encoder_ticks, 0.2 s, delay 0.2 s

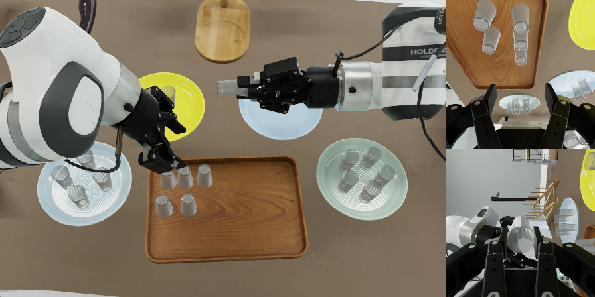R joints 15 15 0 -127 98 97 -53, 475 -18 195, -8 100 0, 0 0 -100, 33. L joints -24 -19 -15 -148 -44 142 -99, 369 86 152, 6 -48 -87, 100 10 1, 67. Camera -16 3 850, 49 1 -87, 6 -100 2
2218,2221,2043,605,3160,3154,1443,33,1774,1826,1875,368,1545,3659,927,67

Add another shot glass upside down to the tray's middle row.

2218,2223,2043,606,3160,3154,1443,0,1771,1929,1957,473,1405,3624,1100,67
